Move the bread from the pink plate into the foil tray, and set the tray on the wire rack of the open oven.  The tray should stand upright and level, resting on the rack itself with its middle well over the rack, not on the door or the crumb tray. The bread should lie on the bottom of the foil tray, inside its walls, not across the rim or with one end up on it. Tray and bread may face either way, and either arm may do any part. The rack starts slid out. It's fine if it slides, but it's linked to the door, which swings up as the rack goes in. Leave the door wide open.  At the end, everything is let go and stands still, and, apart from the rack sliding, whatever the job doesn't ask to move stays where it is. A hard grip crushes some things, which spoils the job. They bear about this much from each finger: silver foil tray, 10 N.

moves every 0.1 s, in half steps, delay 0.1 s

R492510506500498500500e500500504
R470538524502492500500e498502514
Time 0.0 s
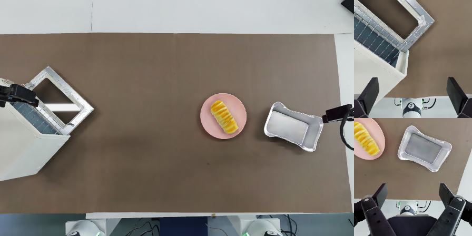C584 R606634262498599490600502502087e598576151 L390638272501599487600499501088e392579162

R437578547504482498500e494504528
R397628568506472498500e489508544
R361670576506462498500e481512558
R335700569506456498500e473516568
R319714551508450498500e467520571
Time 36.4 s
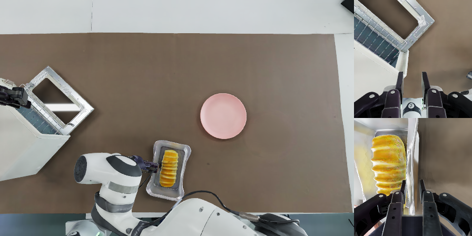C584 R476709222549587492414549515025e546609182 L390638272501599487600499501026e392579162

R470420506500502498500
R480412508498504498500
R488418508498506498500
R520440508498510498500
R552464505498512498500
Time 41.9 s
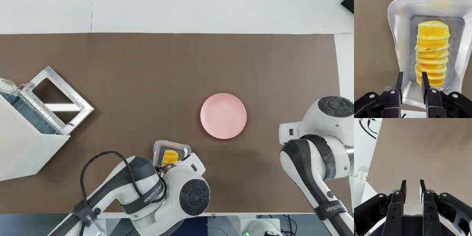C584 R608687231525587458451549572025e597576151 L487690220475597501596525484026e411580156

R512484516502494494500 L568532487506502504500
R512486516502494494500 L560526493506502504500
R510486514502496494500 L554522495506502504500
R506488512 L548520495504502504500
R502492510 L542516497
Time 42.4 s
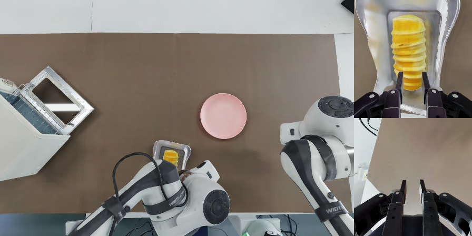C584 R610686232528587459450549571025e597576150 L497696215474596503595527483026e417583161

R498496506 L534514499
L530510502504500504500
L526508502504500504500
L526508500504500506500
L524508498504500506500
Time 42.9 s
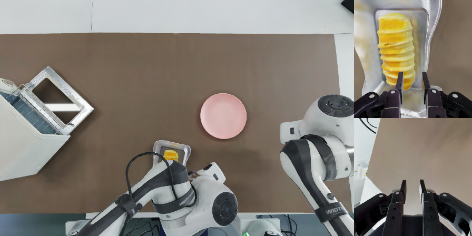C584 R610685233529587460450549571025e597576150 L501698214474596503595527482026e420585164

L522506500504500506500
L518504502504500504500
L512502506
L510500508
L508500508
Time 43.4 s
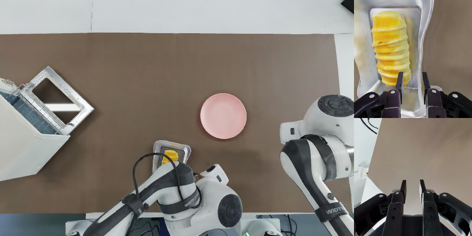C584 R610685233529587460450549571025e597576151 L503699213473596503595527482026e422586165

L508500508
L508500504
L508502502
L504502500
hold
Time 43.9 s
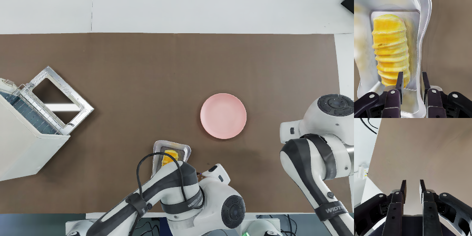C584 R610685233529587459450550571025e597576151 L504699214471596505594529483026e422587166

hold
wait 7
L496520502
L494538504
L494548506
L494558506
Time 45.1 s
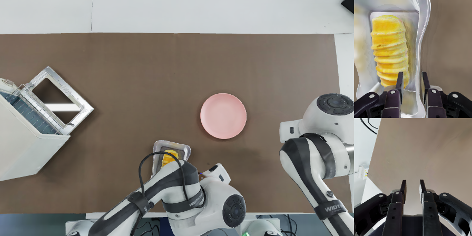C584 R610685233529587459450550571025e597576151 L504700214470595505594530483026e423588167

L498558508
L498554508
L498546508
L498538506
L498534506
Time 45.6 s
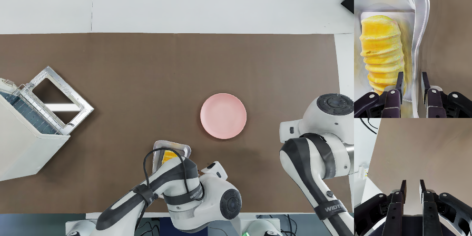C584 R610685233529587459450550571025e597576151 L503707215470595504594531483026e425590169

L498532506
L498534506
L498530504
L500526504
L500520504
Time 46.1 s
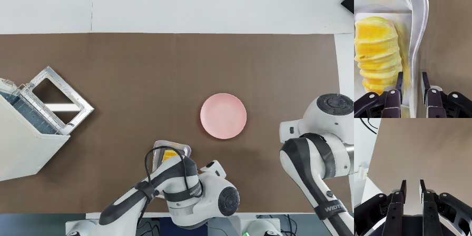C584 R610685233529587459450550571025e597576151 L503711215470595504594531483026e425591170

L500518504
L500516504
L500516504
L498514502
L498510500
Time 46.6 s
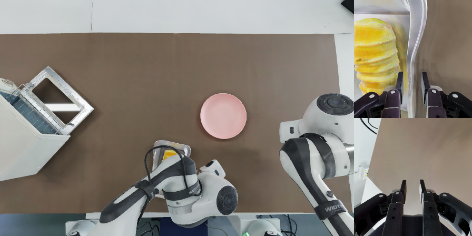C584 R610685233529587459450550571025e597576151 L503712216471596505594529483026e426591171

L500504498
hold
hold
hold
L498498500500498500486
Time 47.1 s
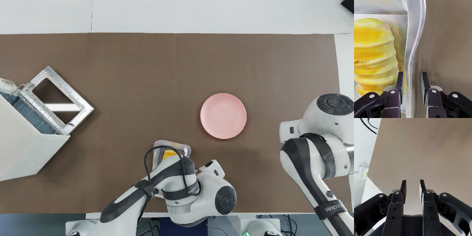C584 R610685233529587459450550571025e597576151 L503713216472596505594529483026e426591171

L498498500500498500486
L498498500500500500486
hold
hold
hold
